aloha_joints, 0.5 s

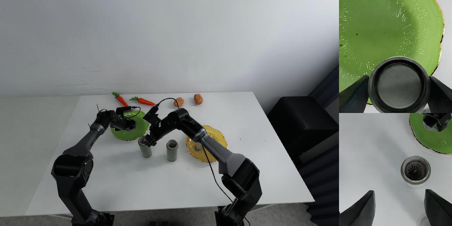R joints 42 100 -102 20 65 -21, 288 55 255, 15 54 -83, 88 -46 -15, 54. L joints -6 108 -84 -16 48 3, 446 192 114, 35 -23 -91, -7 -97 22, 60. Camera -69 -17 854, 64 -3 -77, -5 -100 0
[-0.109, 1.880, -1.473, -0.280, 0.842, 0.044, 0.60, 0.737, 1.754, -1.775, 0.344, 1.136, -0.367, 0.54]

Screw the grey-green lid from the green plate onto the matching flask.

[-0.072, 1.540, -1.275, -0.675, 0.935, 0.030, 0.19, 0.497, 1.404, -1.421, 0.877, 1.096, -0.958, 0.82]
